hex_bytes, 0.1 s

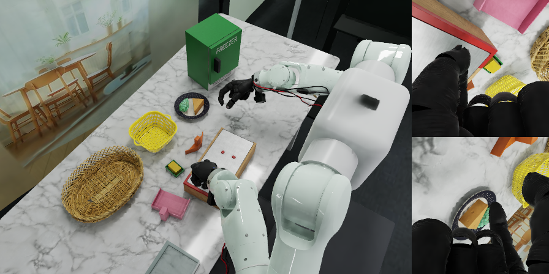R 74 961 817, -69 34 -64, 46 -47 -75, 37, tips -2 -118 201, -1 -166 192, -10 -130 105, 7 -131 92, 23 -123 99. L 1 982 496, 0 100 0, -66 0 75, 0, tips -2 145 196, -21 150 183, -21 130 100, -12 126 86, 11 123 92. Camera 1079, 0 82 57, 100 0 0

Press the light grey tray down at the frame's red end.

82683D7F47F77A68CFA0A800800800800800800800800800800800800800800800800800800800800800FFF800800800800800800800800800800800800800800800
